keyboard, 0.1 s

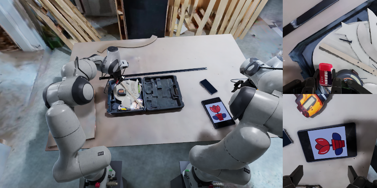R 624 900 570, -21 98 -2, 8 0 -100, 86. L -215 993 799, -4 100 4, 91 5 -42, 26. Camera 1122, -2 83 56, 100 2 0

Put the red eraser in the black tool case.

R> x1 L> a2 f11 w1 x26
